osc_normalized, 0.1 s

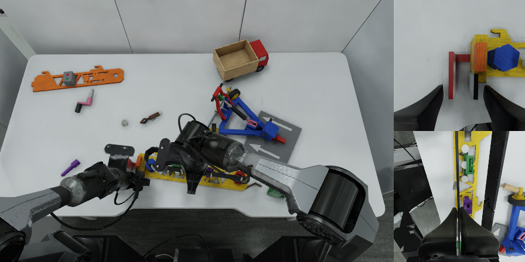R 202 11 131, 1 -2 -100, 99 -13 1, 3. L 202 209 41, 25 -4 -97, -13 -99 0, 59. Camera 2 -3 847, 40 2 -92, 1 -100 -2

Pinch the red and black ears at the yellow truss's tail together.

[0.000, 0.000, 0.000, 0.000, 0.000, 0.000, 1.00, 0.001, 0.002, 0.000, 0.002, 0.000, -0.005, -0.08]
